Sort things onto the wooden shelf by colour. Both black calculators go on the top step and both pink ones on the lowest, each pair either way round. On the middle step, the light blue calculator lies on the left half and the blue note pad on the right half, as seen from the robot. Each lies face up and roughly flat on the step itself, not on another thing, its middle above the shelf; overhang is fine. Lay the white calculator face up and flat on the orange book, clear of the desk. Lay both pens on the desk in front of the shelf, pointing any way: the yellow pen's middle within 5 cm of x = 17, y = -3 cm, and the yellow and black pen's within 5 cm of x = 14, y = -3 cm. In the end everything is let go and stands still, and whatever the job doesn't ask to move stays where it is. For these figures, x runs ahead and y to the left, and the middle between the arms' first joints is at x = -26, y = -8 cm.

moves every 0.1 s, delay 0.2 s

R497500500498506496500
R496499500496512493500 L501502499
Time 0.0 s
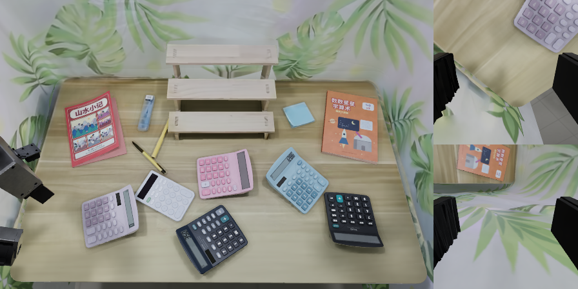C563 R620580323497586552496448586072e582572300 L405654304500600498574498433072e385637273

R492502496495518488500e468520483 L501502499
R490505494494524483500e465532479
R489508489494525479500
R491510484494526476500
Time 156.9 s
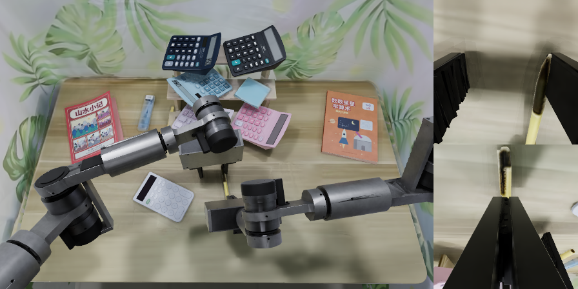C563 R509686304491589545401496487000e585614290 L498693327503600501599497514055e435623291

R500506497
R500502499
hold
hold
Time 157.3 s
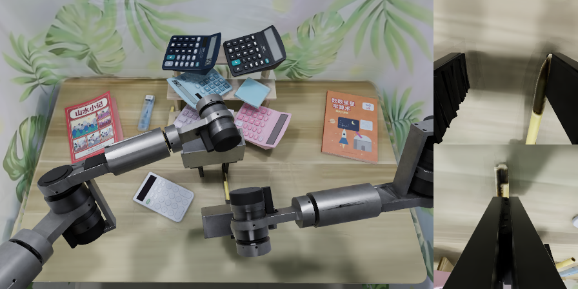C563 R509688302493589546401499487000e581613288 L498692327501600501599498514055e436622291

R501502499
R502505498
R501504498
R501503498
R501504498
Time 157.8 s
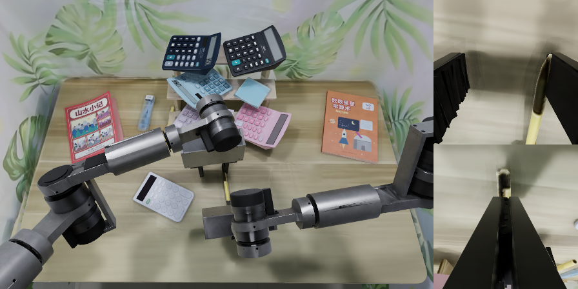C563 R509689302493589546401499487000e581614288 L498692327501600501599498514055e436622291

R501504498
R501503499
R500504500
R500504500
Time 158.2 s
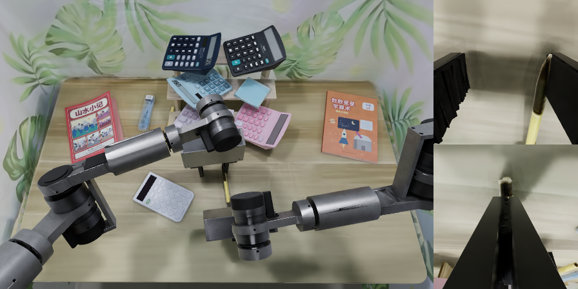C563 R510691301493589546401499487000e581615288 L498692327501600501599499514055e436622291

R500502499
R500502499
R500503500
R500503500
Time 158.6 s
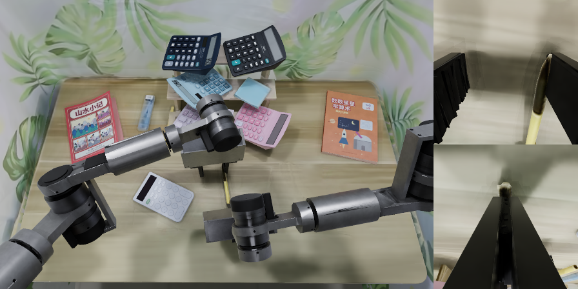C563 R509692301493589546401499487000e581615288 L498692327501600501599499514055e436622291

R500502500
hold
R500502500
R500503500
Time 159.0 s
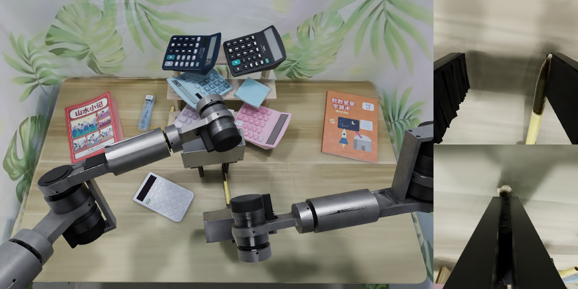C563 R510693301493589546401499487000e581616287 L498692327501600501599499514055e436622291

R500503500
R500500500
R500500500
hold
hold
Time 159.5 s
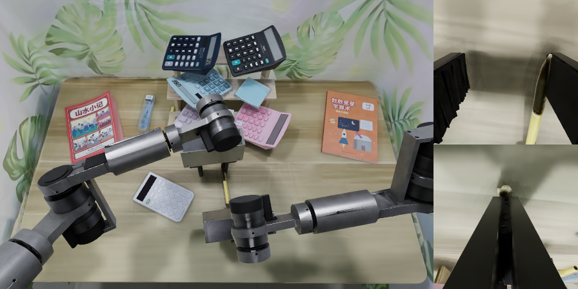C563 R509693301493588546401499487000e581616287 L498692328501600501599499514055e436622291

L500498500
L500497500499500500500
L500497500
L501497500498500499500
L501497500
L500497499498501500500
L501496499
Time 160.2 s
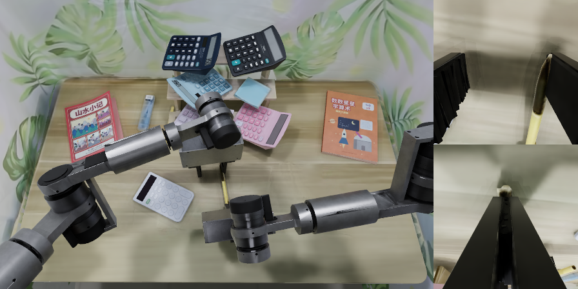C563 R508693301492588546401498486000e581616287 L497693328500600499599500515055e436621291

L501496500
L501495500498500499500
L502495500
L502495500
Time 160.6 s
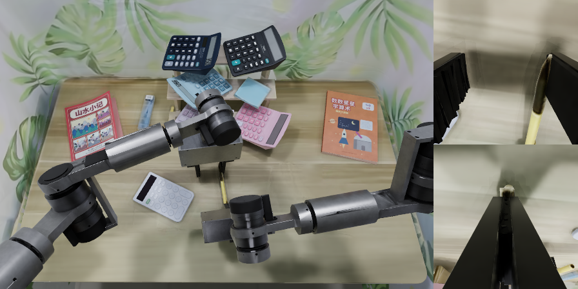C563 R508692301491588547401498486000e581616287 L496692328499600497599501515055e437621291

R501502499 L500500500
R501502499 L500500500
R502502499 L501498499
R502501500 L502498500
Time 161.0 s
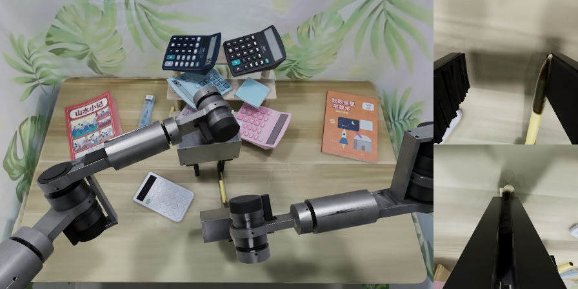C563 R507692302491588547401497486000e581615287 L495692328500600496599501515055e437620292

R502502500 L502498500
R502502499 L502498500
R502502499 L502498500
R501502499 L502498499
R501502499 L502498499
R502502500 L502498500
R502502500 L502498500
R502502499 L502498500
R502501499 L502498499
L502498499
R501502499 L502498500
R501502500 L501498500
R502502500 L502498500
R502502499 L502498500499500500500
R501502499 L502498500
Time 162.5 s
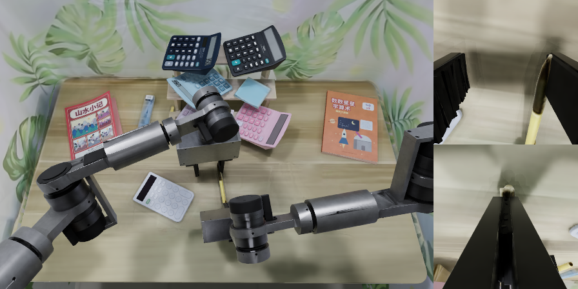C563 R507692302491588547401497486000e581616287 L495692328500600496599501515055e436620292

R501502499 L502498500
R502502499 L502498499
R502502499 L502498499499501499500
R501502499 L502498500
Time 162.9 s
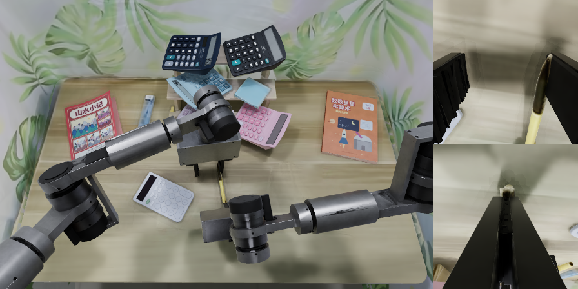C563 R507692302491588547401497486000e581616287 L495692328499600495599502516055e437620292

R501502500 L502498500499501499500
R502502500 L502498499
R502501499 L502498500498501499500
R502501499 L503498500
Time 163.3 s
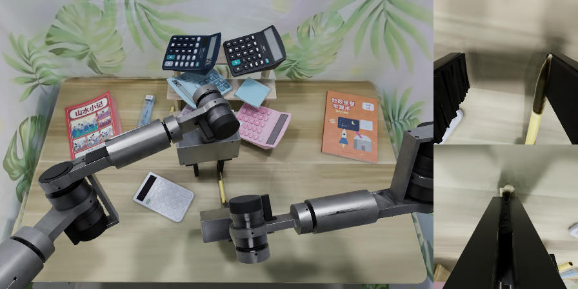C563 R507692302491588547401497486000e581616287 L495693328499600494599502516055e437620292

R502502499 L503497499
R502502499 L502497499
R502502499 L502498500499500499500
R502503499 L503498500
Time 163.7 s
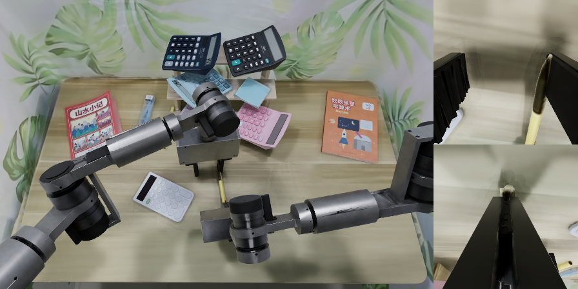C563 R507691302491588547401497486000e581615287 L495693328499600493599502516055e438619292

R502502499 L503498500499501500500
R502502499 L502498499
R502502500 L503498499499501499500
R501502499 L503498500e500494503
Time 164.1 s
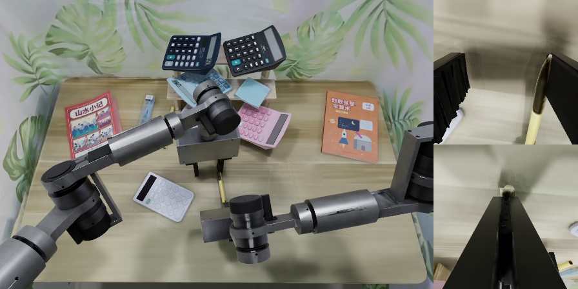C563 R507691302491588547401497486000e581615287 L495693328499600491599502516055e439619292

R502503499 L502498500498501499500e500494503
R502502500 L501498500
R502502499 L503497499
R502503498 L503497499
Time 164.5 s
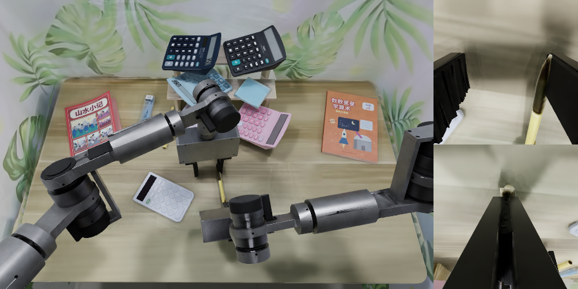C563 R507691302491588547401497486000e581615287 L494693328499599490599502516055e439618292

R502502499 L503498499499501499500
R502502499 L503498500
R502503499 L503498500498501499500
R502502499 L503498499
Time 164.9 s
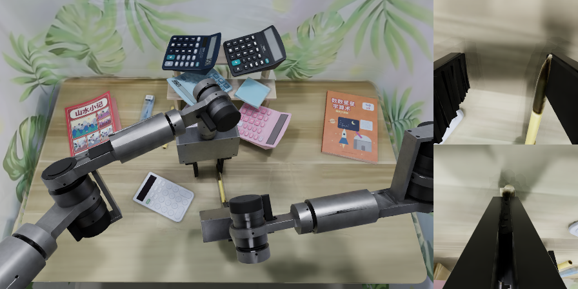C563 R507691302491588547401497486000e581615287 L495694328499599489599503516055e439617292

R502502499 L503497499
R502503499 L503497499
R502503499 L503498499499501498500
R502503499 L503498500
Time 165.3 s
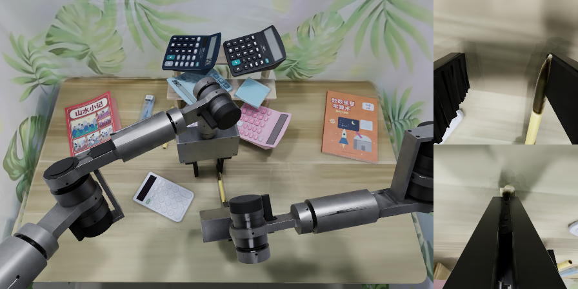C563 R507691302491588547401497486000e581615287 L495694328499599488599503516055e440617292

R502503499 L502498500498501499500
R502502499 L503498499
R502502499 L504497499
R502503499 L503497499
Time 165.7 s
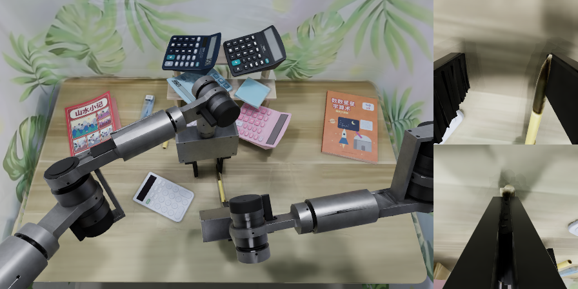C563 R507691302490588547401497486000e581615287 L494694328500599486599502516055e441617292

R502503499 L503498499499501499500
R502503499 L503498499e501493503
R502503499 L503497500498501499500e501493503
R502503498 L502497500
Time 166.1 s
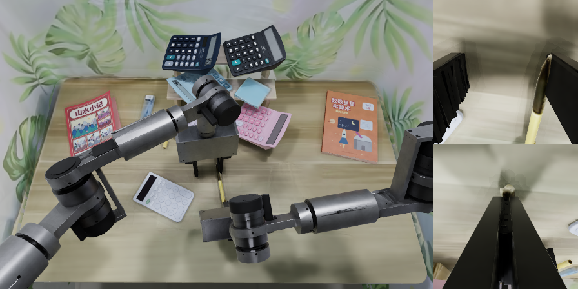C563 R507691302491588547401497486000e581615287 L495694328500599485599502516055e441616292

R502502498 L503497500
hold
L501499500499499499500
L501499500
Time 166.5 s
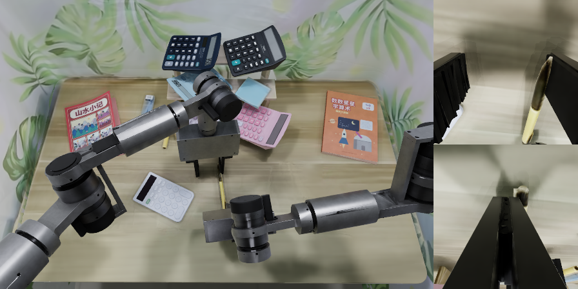C563 R509693302493588546401499487000e581616287 L495693327501599483599502513055e442614293

L500499500499500500500
L499499500
L501499500498500500500
hold
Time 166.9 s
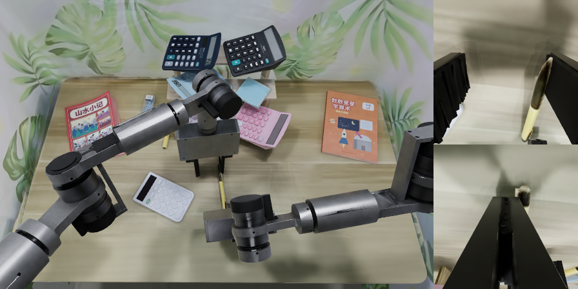C563 R510693302493588546401499487000e582616287 L496693327501598482599501513055e443614293

L501498500e499496502
hold
hold
hold
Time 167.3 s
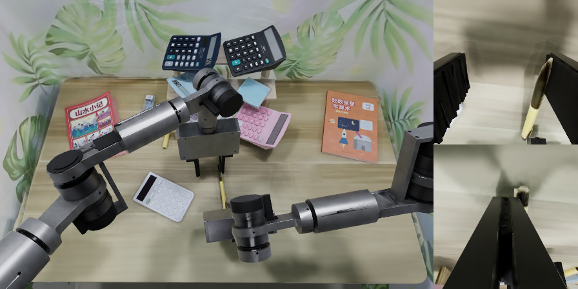C563 R510693302493588546401499487000e582616287 L496692327501598481599501513055e443613294

L500499500
hold
hold
L499499500
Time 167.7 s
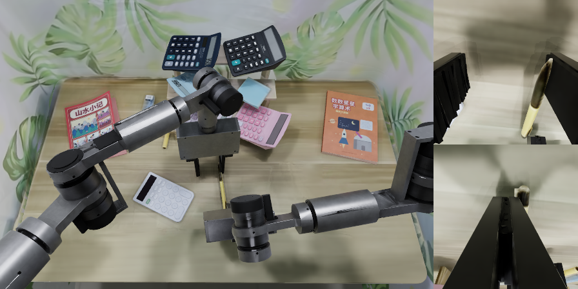C563 R510693302493588546401499487000e582616287 L496692327501598480599501513055e444612294

L500499500
L500499500
L500499500
L500499500
L500498500
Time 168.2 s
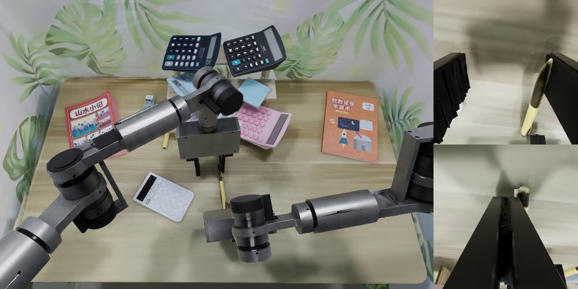C563 R510693302493588546401499487000e582616287 L496692327501598480599501513055e444612294

hold
hold
L500499500
hold
L500499500
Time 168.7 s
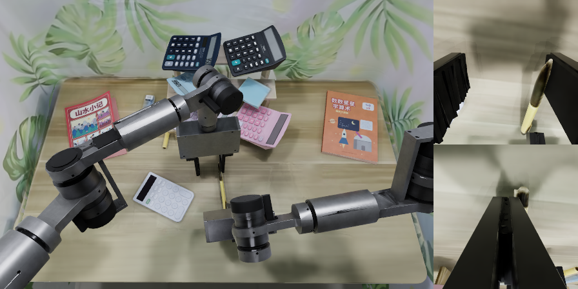C563 R510693302493588546401499487000e582616287 L496691327501598480599501513055e443612294

R501500500
R502500500 L500499500
R502501500 L500498500
R502501500
R502500500
R502500500 L500499500
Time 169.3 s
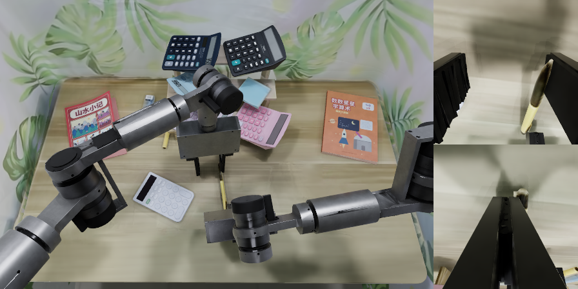C563 R510693301493588546401499487000e582616287 L496691327501598480599501514055e443612294

R502500500 L500498500
R501500501
R500501502
R500501502 L500499500
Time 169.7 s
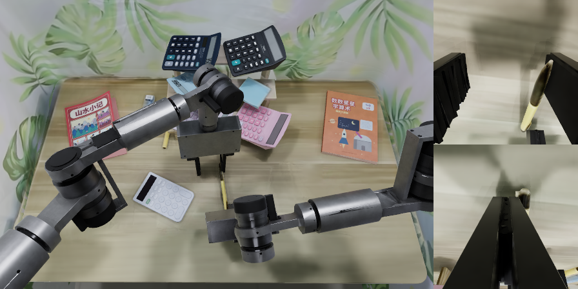C563 R511693301493589546401499487000e583616288 L496690327502598480599501514055e443611294

R500500502 L500498500
hold
hold
L500499500
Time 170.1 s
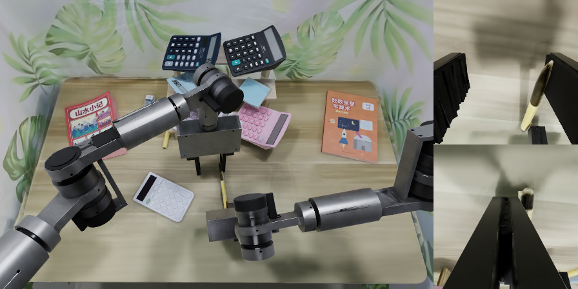C563 R511694302493589546401499487000e583616288 L496689327502598480599501513055e443611294

L500498500
hold
hold
L500499500
L500498500
